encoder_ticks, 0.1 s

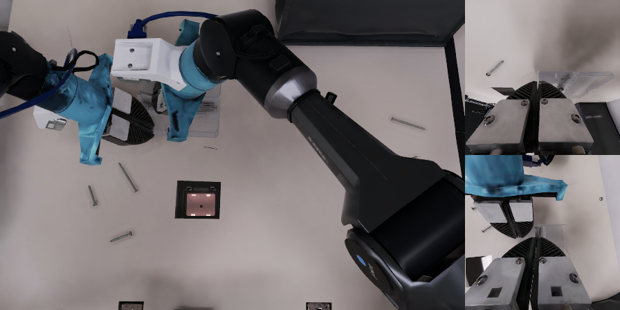R joints 35 124 -105 24 53 -61, 389 89 70, 13 49 -86, 99 -8 10, 2. L joints -6 112 -73 -38 60 -71, 349 122 27, -4 -52 -85, 100 -4 -1, 2. Camera 119 -29 692, 27 1 -96, 0 -100 -1
2442,3463,856,2316,2651,1350,2,1983,3328,1223,1619,2729,1235,2

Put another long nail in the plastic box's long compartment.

2441,3476,893,2330,2608,1328,0,1983,3328,1223,1619,2729,1235,0
